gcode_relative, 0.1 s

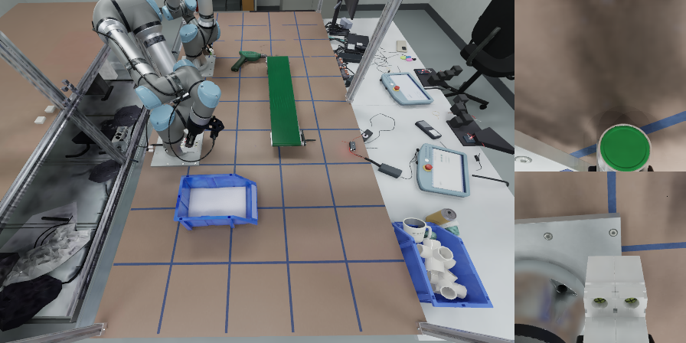R 121 -475 186, -50 4 -87, -6 -100 0, 37. L 81 529 29, 52 -43 -73, 63 78 -1, 30. Camera 432 -1055 914, 0 50 -87, 100 -1 -1

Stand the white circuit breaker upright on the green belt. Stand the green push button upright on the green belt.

T1 G91 G1 X0.0 Y0.0 Z0.0 A0.0 B0.0 C0.0 S0.0
T2 G91 G1 X0.9 Y2.0 Z6.8 A0.1 B0.1 C0.0 S0.0
